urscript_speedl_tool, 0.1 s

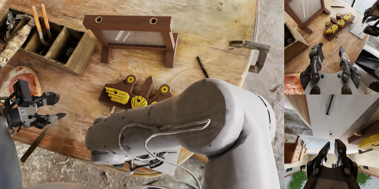R -120 809 114, 38 92 3, -2 -2 100, 14. L -427 718 242, 80 49 35, 41 0 -91, 49. Camera 851, -21 92 33, 97 23 0

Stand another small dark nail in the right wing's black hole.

speedl(in_tool([-0.004, -0.001, 0.001, 0.04, -0.03, -0.03]), a=5) # right
rq_move(226) # right
speedl(in_tool([0.000, 0.000, 0.000, 0.00, 0.00, 0.00]), a=5) # left
rq_move(149) # left
